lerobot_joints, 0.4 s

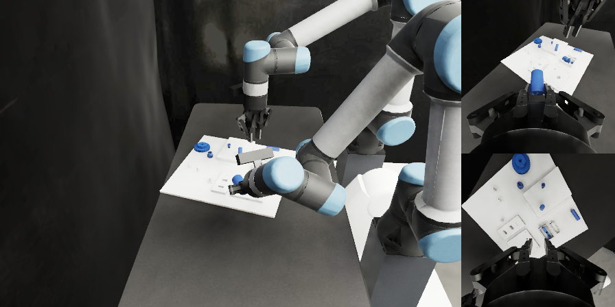R joints -169 -86 115 -118 -90 61, 434 -26 157, -1 0 -100, -76 -65 1, 28. L joints -181 -78 137 -174 -132 54, 457 211 123, 31 -67 -68, -91 -42 0, 31. Camera 441 1030 771, 5 -84 -55, -100 -7 0
{"right_j1.pos": -168.7, "right_j2.pos": -86.4, "right_j3.pos": 114.8, "right_j4.pos": -117.9, "right_j5.pos": -90.1, "right_j6.pos": 61.1, "right_grip.pos": 33, "left_j1.pos": -181.2, "left_j2.pos": -78.1, "left_j3.pos": 137.3, "left_j4.pos": -174.5, "left_j5.pos": -131.6, "left_j6.pos": 54.4, "left_grip.pos": 36}

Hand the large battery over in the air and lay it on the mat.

{"right_j1.pos": -185.5, "right_j2.pos": -93.2, "right_j3.pos": 137.3, "right_j4.pos": -134.2, "right_j5.pos": -90.1, "right_j6.pos": 10.8, "right_grip.pos": 33, "left_j1.pos": -165.3, "left_j2.pos": -64.2, "left_j3.pos": 128.9, "left_j4.pos": -165.5, "left_j5.pos": -136.9, "left_j6.pos": 75.2, "left_grip.pos": 0}
